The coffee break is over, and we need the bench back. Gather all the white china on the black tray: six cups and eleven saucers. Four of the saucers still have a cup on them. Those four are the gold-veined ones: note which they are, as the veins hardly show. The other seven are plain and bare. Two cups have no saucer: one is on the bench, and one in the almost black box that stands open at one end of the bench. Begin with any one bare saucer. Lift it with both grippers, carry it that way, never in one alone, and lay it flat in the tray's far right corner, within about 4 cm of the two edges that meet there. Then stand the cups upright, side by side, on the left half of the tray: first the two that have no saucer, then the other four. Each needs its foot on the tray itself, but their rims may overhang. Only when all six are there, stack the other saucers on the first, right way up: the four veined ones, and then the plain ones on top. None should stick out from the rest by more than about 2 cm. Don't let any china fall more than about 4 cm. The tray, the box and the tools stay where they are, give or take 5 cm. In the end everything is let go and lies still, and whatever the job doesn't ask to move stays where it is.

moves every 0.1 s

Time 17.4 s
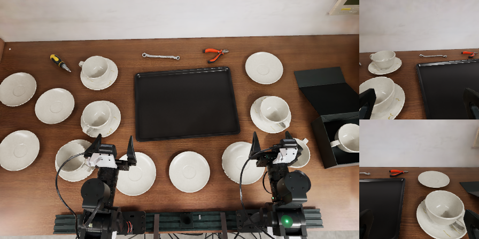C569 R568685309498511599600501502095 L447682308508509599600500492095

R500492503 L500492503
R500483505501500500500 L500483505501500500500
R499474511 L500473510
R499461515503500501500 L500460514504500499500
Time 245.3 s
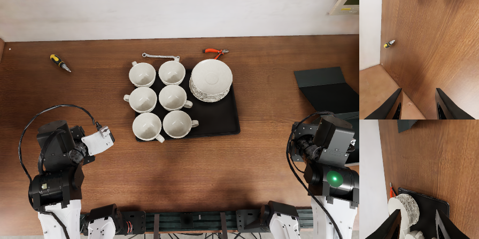C569 R580672307515573567500568426036 L425671306478574564529567432036

L505504496500505498500
L505504498500503497500
L504504498500502498500
L503504497
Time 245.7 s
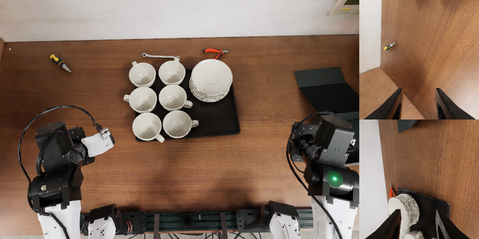C569 R580672307515573567500568426036 L425671305480574564527567431036

L503504497
L502503498
L502502499
hold
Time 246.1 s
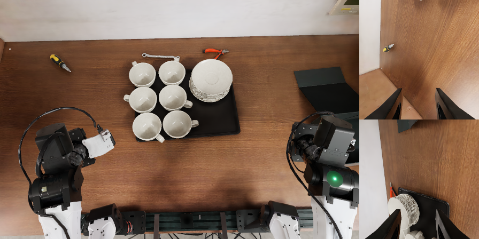C569 R580672307515573567500568426036 L426672305481574565528567431036

hold
hold
hold
hold
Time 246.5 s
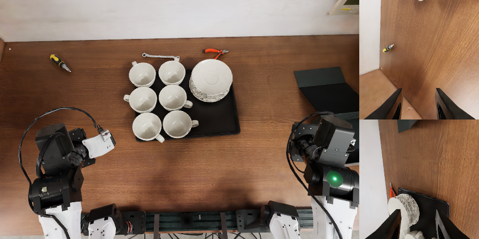C569 R580672307515573567500568426036 L426672305482574565528567431036

hold
hold
hold
hold
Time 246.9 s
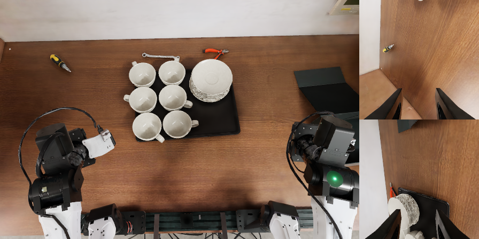C569 R580672307515573567500568426036 L426672305482574565528567431036

hold
hold
hold
hold
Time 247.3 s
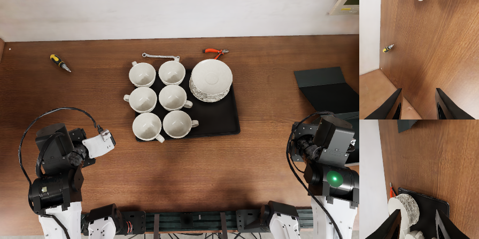C569 R580672307515573567500568426036 L426672305482574565528567431036

done
